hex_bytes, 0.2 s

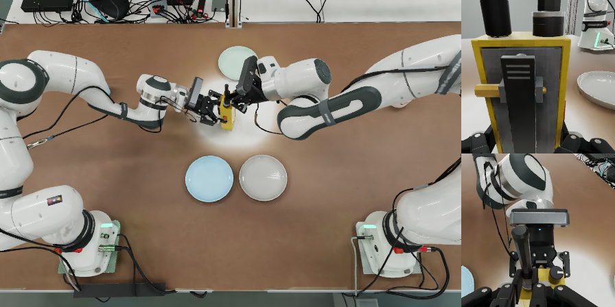R -11 830 517, -71 67 20, 23 -4 97, 16. L -21 980 541, 93 31 -22, -23 2 -97, 71. Camera 1055, -1 94 35, 100 1 0

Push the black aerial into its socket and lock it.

80B7E980F74F80E8ADFFF8008008008017FC7F7A60
